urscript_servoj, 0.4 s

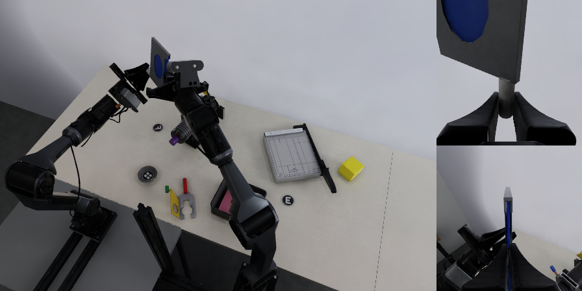R joints 57 94 -119 -6 41 23, 292 85 537, 62 76 -19, 71 -64 -29, 2. L joints 4 67 -43 39 -48 37, 366 203 461, 84 -44 31, 15 -35 -92, 15. Camera -275 -278 1154, 54 21 -82, 36 -93 0
servoj([0.9880, 1.6320, -2.0786, -0.1107, 0.7094, 0.4025]) # right
rq_move(251) # right
servoj([0.0756, 1.1763, -0.7565, 0.6873, -0.8458, 0.6480]) # left
rq_move(217) # left

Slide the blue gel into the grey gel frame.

servoj([0.9864, 1.6280, -2.0686, -0.1083, 0.6968, 0.4080]) # right
rq_move(198) # right
servoj([0.0756, 1.1763, -0.7565, 0.6873, -0.8458, 0.6567]) # left
rq_move(255) # left
